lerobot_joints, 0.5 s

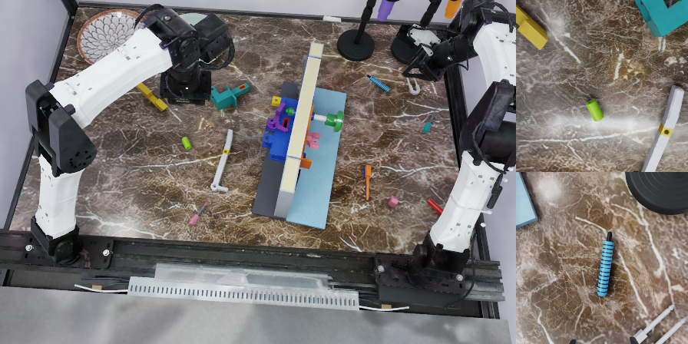R joints -4 129 116 -64 -28 -65, 494 -389 116, 25 43 -87, 87 -50 0, 27. L joints -43 122 122 -88 -10 -47, 323 145 167, 13 10 -99, 7 -99 -9, 31. Camera -156 -26 926, 39 1 -92, 6 -100 2
{"right_j1.pos": -4.4, "right_j2.pos": 129.1, "right_j3.pos": 116.1, "right_j4.pos": -64.5, "right_j5.pos": -27.5, "right_j6.pos": -65.3, "right_grip.pos": 29, "left_j1.pos": -42.5, "left_j2.pos": 122.0, "left_j3.pos": 121.5, "left_j4.pos": -87.9, "left_j5.pos": -9.6, "left_j6.pos": -46.7, "left_grip.pos": 33}

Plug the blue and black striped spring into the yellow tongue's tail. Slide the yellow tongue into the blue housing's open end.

{"right_j1.pos": -4.4, "right_j2.pos": 129.1, "right_j3.pos": 116.2, "right_j4.pos": -64.5, "right_j5.pos": -27.5, "right_j6.pos": -65.3, "right_grip.pos": 28, "left_j1.pos": -45.6, "left_j2.pos": 123.6, "left_j3.pos": 112.7, "left_j4.pos": -81.7, "left_j5.pos": -28.0, "left_j6.pos": -72.3, "left_grip.pos": 32}
